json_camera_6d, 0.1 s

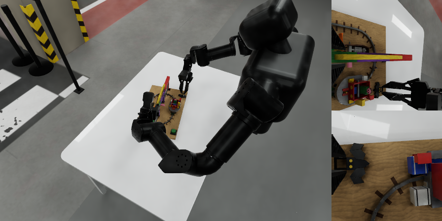R 127 -131 1455, -8 80 60, -95 -25 21, 18. L -60 -32 1175, 21 -33 92, 97 20 -14, 18. Camera 1082, 0 -63 -78
{"right": {"position": [0.127, -0.131, 1.455], "rotation": [-0.316, 0.546, -0.776, -0.946, -0.248, 0.210], "gripper": 0.018}, "left": {"position": [-0.060, -0.032, 1.175], "rotation": [0.139, -0.922, -0.362, 0.969, 0.203, -0.143], "gripper": 0.018}}

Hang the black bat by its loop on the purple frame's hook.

{"right": {"position": [0.124, -0.145, 1.437], "rotation": [-0.307, 0.553, -0.775, -0.948, -0.248, 0.198], "gripper": 0.000}, "left": {"position": [-0.060, -0.032, 1.175], "rotation": [0.140, -0.921, -0.363, 0.969, 0.203, -0.142], "gripper": 0.018}}
